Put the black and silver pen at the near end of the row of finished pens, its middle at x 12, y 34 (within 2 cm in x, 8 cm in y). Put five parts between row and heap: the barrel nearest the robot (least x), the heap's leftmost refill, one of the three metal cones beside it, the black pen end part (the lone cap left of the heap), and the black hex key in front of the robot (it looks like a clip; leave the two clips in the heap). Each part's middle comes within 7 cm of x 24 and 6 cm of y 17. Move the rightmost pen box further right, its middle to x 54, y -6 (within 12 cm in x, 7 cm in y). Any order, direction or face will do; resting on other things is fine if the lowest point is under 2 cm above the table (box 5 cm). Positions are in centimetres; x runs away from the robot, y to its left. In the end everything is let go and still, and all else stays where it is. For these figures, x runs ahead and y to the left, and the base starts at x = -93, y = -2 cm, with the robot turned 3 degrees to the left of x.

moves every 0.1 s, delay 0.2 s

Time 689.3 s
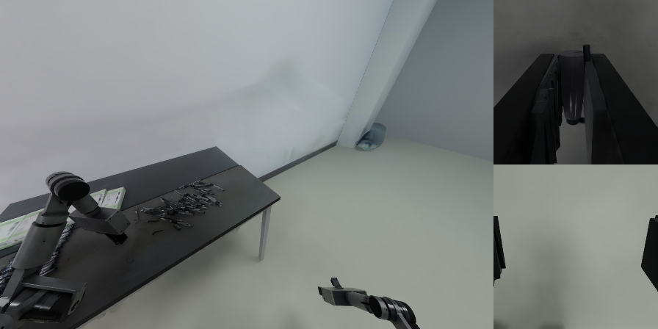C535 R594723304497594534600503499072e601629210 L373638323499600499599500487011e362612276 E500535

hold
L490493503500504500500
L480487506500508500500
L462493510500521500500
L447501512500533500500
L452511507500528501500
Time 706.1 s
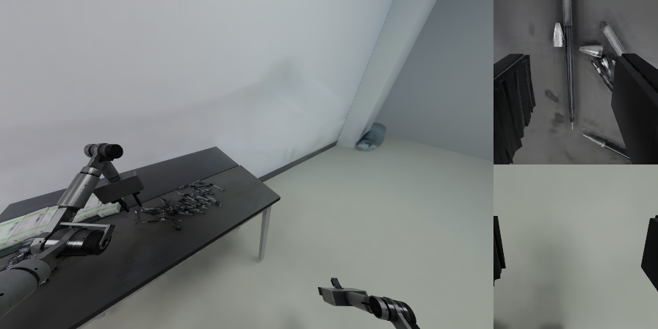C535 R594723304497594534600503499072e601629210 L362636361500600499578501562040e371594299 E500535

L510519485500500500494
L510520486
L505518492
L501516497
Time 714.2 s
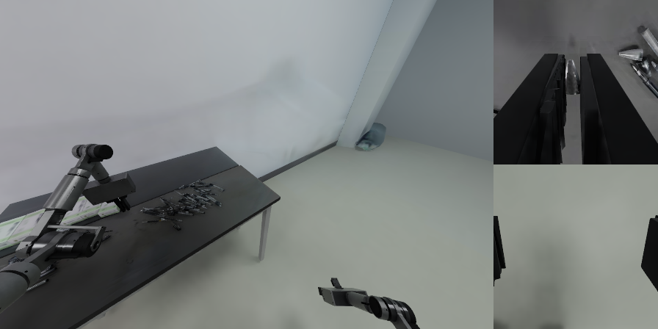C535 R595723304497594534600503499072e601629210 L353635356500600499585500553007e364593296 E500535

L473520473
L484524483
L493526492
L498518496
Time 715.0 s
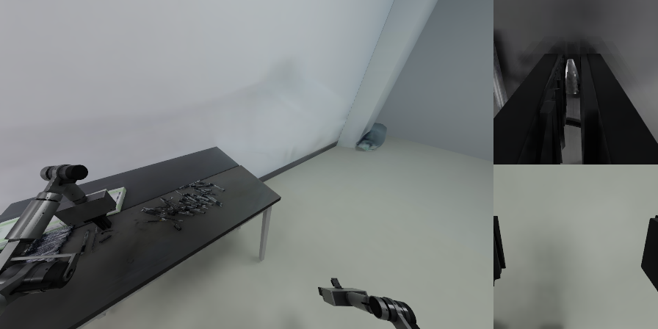C535 R594723304497594534600503499072e601629210 L338647343500600499585500553011e354602282 E500535

hold
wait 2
L500488500
L500477500
L497463507
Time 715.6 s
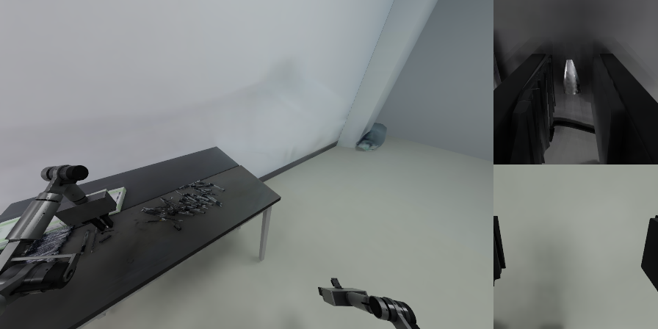C535 R594723304497594534600503499072e601629210 L338646342500600498585501553019e354601283 E500535

L494452512
L484459529511502506481
L476470544520504511481
L472486546520504511500
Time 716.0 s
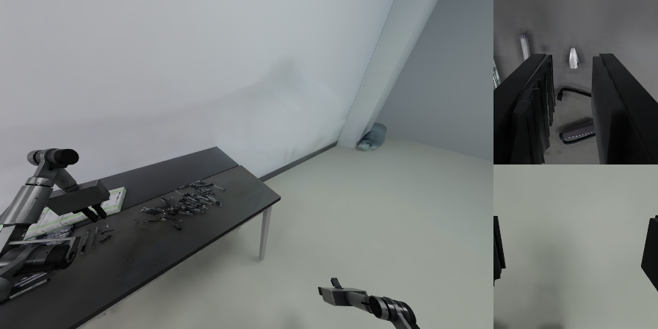C535 R595723304497594534600503499072e601629210 L336631347499600502585500553009e353595288 E500535

L471497549519504510500
L472501544517504510500
L474502541516504509500
L482503528510502506500
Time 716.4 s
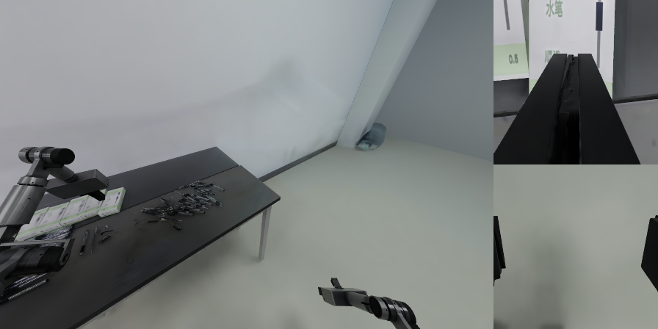C535 R594723304497594534600503499072e601629210 L324625368484593533589499546000e350594286 E500535

L488502518507501504500
L495500509504501502500
hold
hold
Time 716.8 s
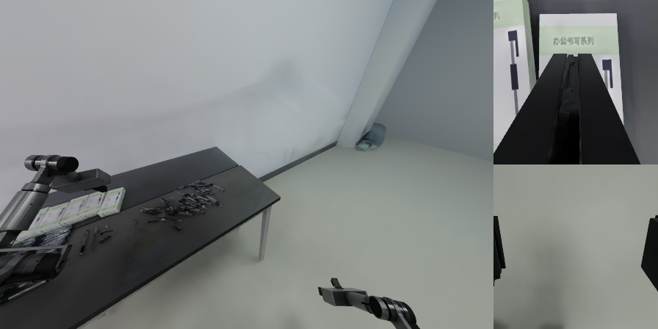C535 R594723304497594534600503499072e601629210 L316625380477585548590500544000e349596284 E500535

hold
L500511496
L499521493
L499525491499501501500
L500525491
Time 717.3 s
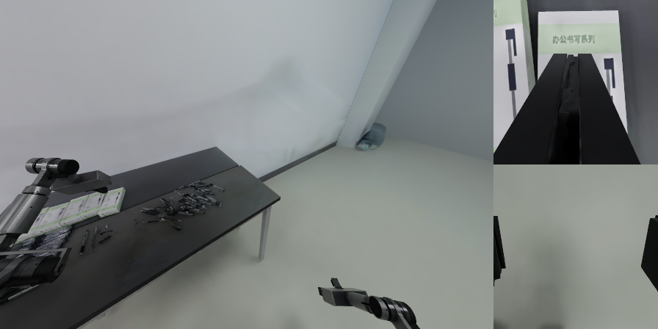C535 R594723304497594534600503499072e601629210 L316628379477585548590500543000e349598282 E500535

L500519494
L500511497
L500507499
L500506500
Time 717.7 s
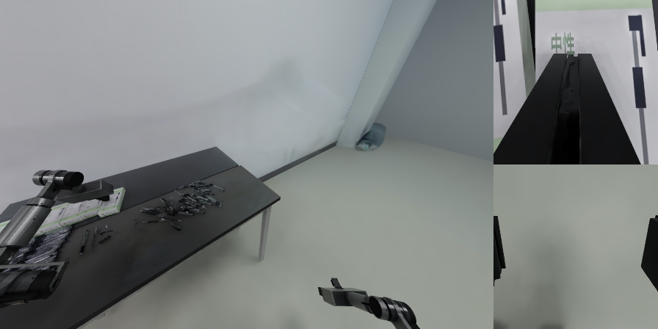C535 R594723304497594534600503499072e601629210 L316637376477585547591501542000e349602277 E500535

L504503508
L509501516
L511500519
L512499521
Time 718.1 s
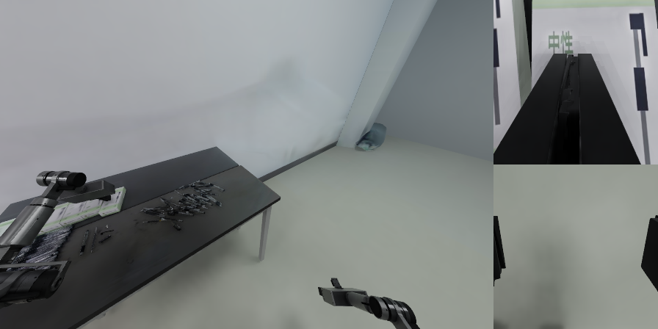C535 R594723304497594534600503500072e601629210 L316638378476585548590501543000e350602279 E500535

L513500522
L513499522
L511499519
L510499516
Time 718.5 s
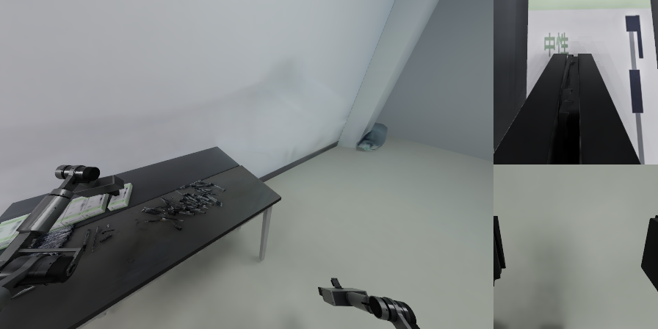C535 R594723304497594534600503499072e601629210 L321638387476585548590501543000e355599286 E500535

L506491508
L502482502
L492486494
L484492487
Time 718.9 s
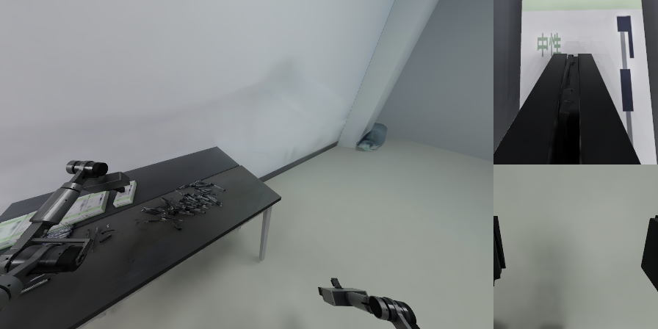C535 R595723304497594534600503499072e601629210 L324637391477585547590501543000e358596290 E500535

L480497483
L479500481
L483500485
L488500488
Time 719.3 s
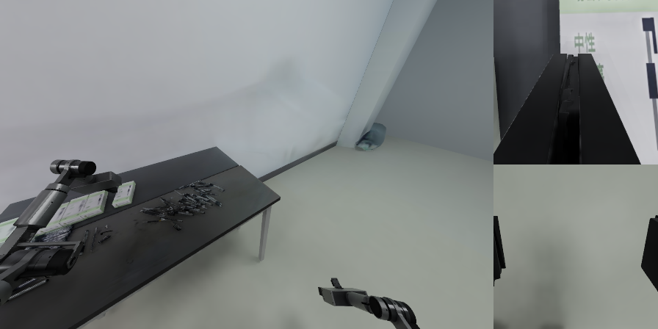C535 R594723304497594534600503499072e601629210 L318634386477585547591501542000e354596287 E500535

L494500494
L498501499
hold
hold
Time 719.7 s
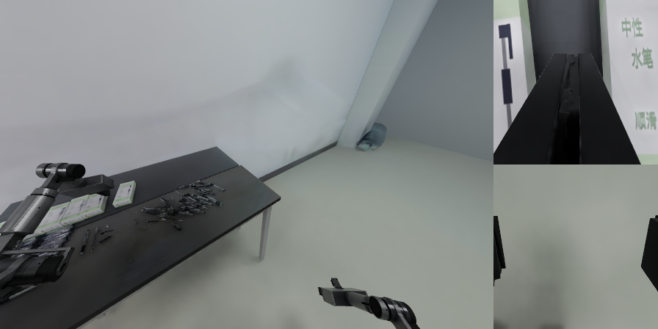C535 R594723304497594534600503499072e601629210 L313634382477585547590501543000e350597284 E500535

L500505508499501499500
L499511515
L500515511
L501516504
L506512503
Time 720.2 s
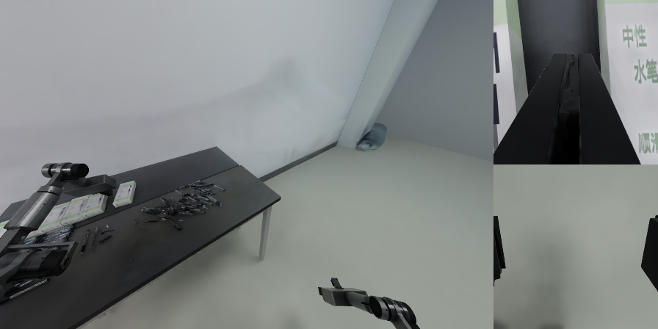C535 R595723304497594534600503499072e601629210 L313637385478586547591500542000e352596286 E500535

L512508506
L518504510
L523501512
L527499515
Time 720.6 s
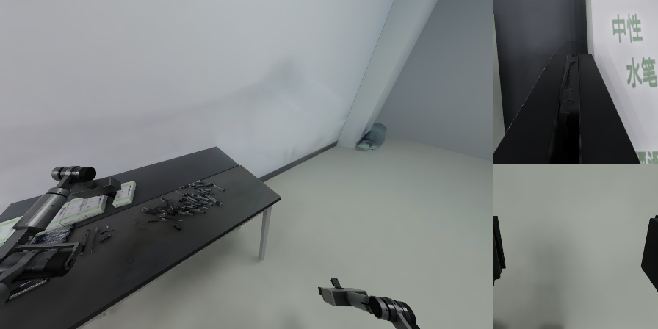C535 R594723304497594534600503499072e601629210 L316642387478586546591501542000e354597287 E500535

L531499518
L532500519
L532499519
L531499518
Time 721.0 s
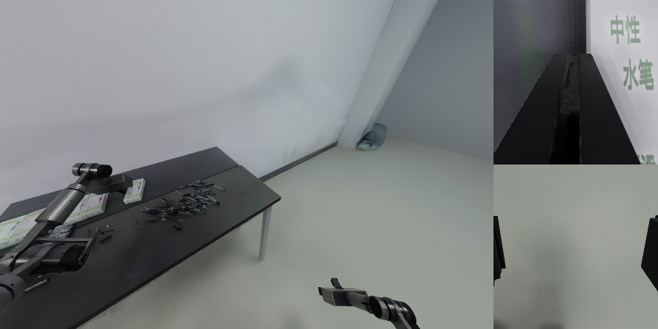C535 R594723304497594534600503499072e601629210 L327642394477586546591501542000e360596292 E500535

L533499518
L525499514
L518499511
L509500505
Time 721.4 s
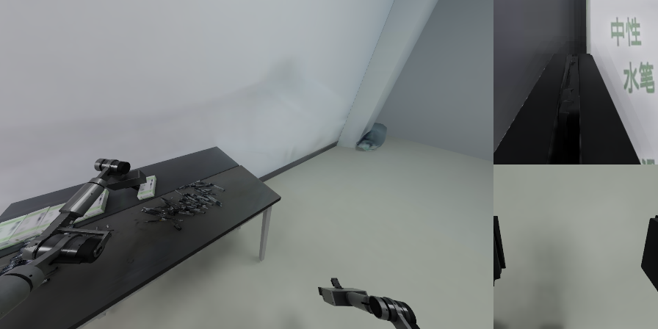C535 R594723304497594534600503499072e601629210 L340642401478586546591501542000e368595297 E500535

L503500501
hold
hold
L498487500
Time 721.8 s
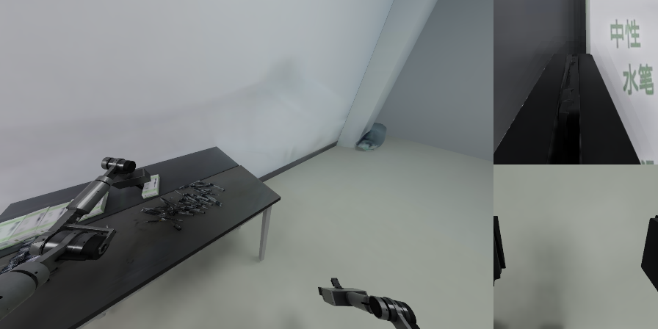C535 R594723304497594534600503499072e601629210 L343642403478586547591501542000e371593299 E500535

L495474499
L511464494501501500540
L528458489501500500540
L543465485496502498540
L552474482491505497532
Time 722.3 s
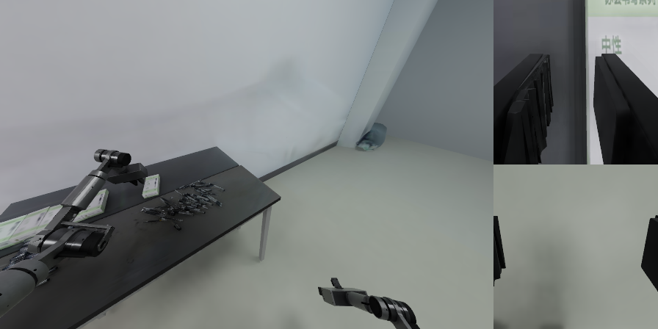C535 R594723304497594534600503499072e601629210 L346630400478586547591501542031e371592300 E500535

L556480480489507496515
L557485477487508494500
L555488477486508494500
L551488478486507495500
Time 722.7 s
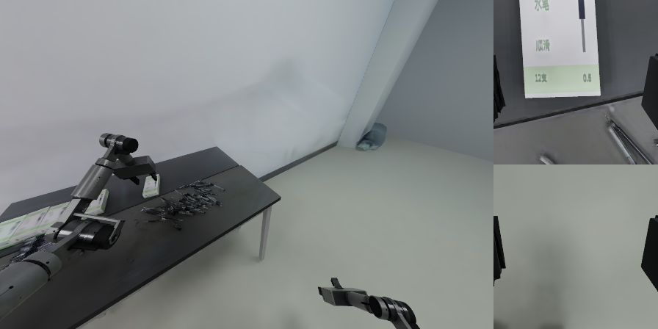C535 R594723304497594534600503499072e601629210 L368620391486593534594502535072e379588305 E500535

L537492484490505496500
L524494490494504497500
L512497494497502499500
L503499500
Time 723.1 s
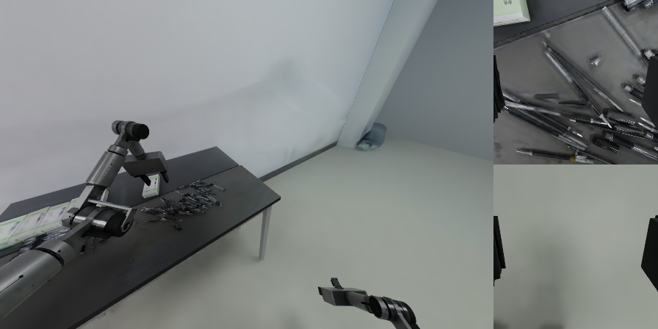C535 R595723304497594534600503499072e601629210 L387616382495598518597500526072e388581309 E500535

hold
hold
hold
hold
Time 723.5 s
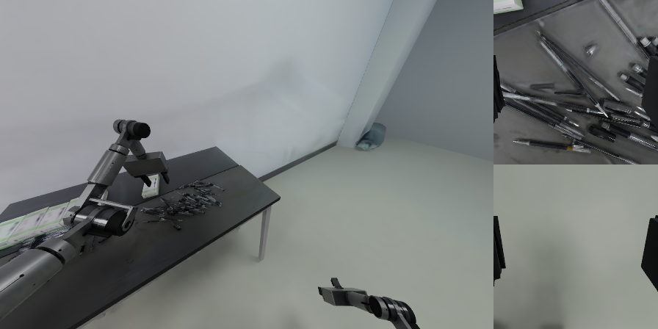C535 R594723304497594534600503499072e601629210 L388616381495599516597500525072e389580310 E500535

hold
hold
hold
hold
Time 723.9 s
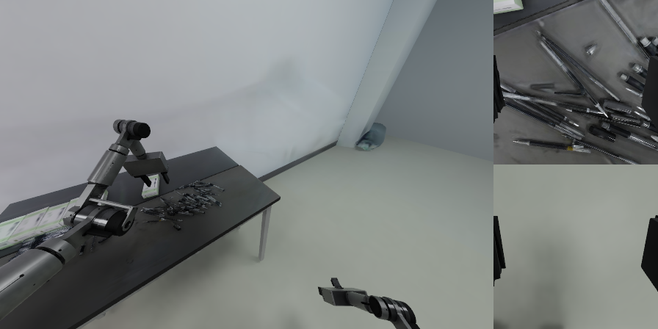C535 R594723304497594534600503499072e601629210 L388616381495599516597500525072e389580310 E500535

hold
hold
hold
hold
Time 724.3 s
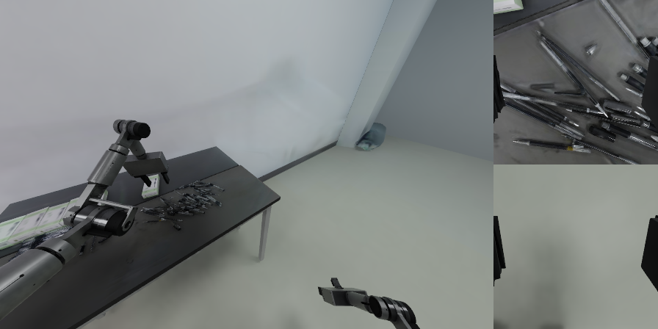C535 R594723304497594534600503499072e601629210 L388616381495599516597500525072e389580310 E500535

hold
hold
hold
hold
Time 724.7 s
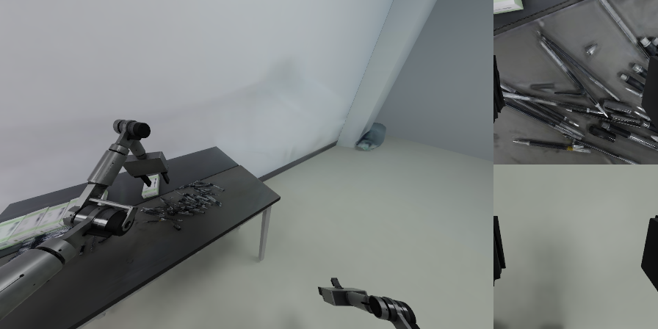C535 R594723304497594534600503499072e601629210 L388616381495599516597500525072e389580310 E500535

done
